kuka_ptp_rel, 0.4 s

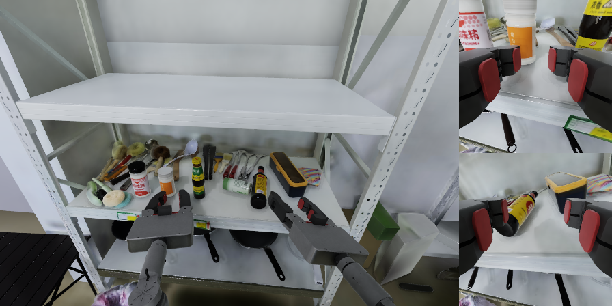R joints 94 -107 68 98 -28 -30 -149, 741 -218 72, 96 21 -20, 15 -94 -31, 106. L joints -97 -98 148 -84 71 68 -79, 799 222 38, 96 12 -24, 11 -99 -4, 57. Torso joints 434. Base. Camera 130 0 623, 87 0 -50, 0 -100 1

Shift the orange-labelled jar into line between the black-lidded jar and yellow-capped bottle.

L: PTP_REL {A1 2.62, A2 6.30, A3 -0.87, A4 -9.37, A5 -0.96, A6 -4.62, A7 3.46}
L: GRIP(105.9)
